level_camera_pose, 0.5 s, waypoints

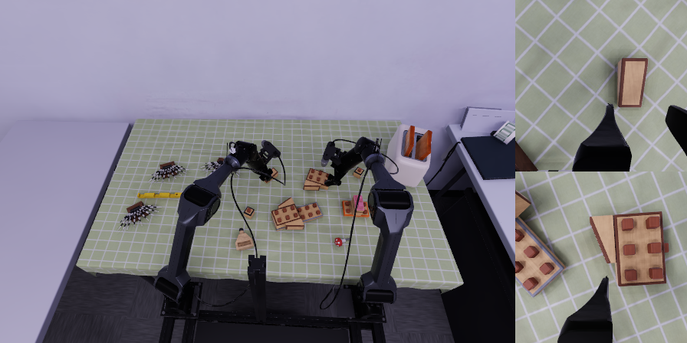R 269 939 637, -33 93 17, 41 -2 91, 85. L 3 955 657, 27 94 21, 61 0 -79, 54. Camera 1016, -2 82 57, 100 2 0
R567735409467593517541498591085 L501739414527594521561500421054

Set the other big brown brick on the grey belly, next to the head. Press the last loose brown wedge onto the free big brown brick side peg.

R570739409468594514537499593086 L501739414528594521561500421054
